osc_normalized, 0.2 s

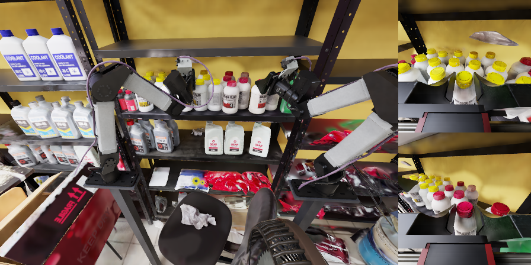R 367 -214 164, 82 50 27, 52 -85 -1, 47. L 390 151 164, 95 21 22, 22 -98 0, 47. Camera -416 -8 443, 80 9 -59, 9 -100 -3

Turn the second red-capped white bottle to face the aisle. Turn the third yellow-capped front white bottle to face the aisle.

[0.005, -0.001, -0.020, 0.010, 0.039, -0.135, 0.24, -0.015, 0.000, 0.123, -0.052, -0.070, -0.138, 0.24]
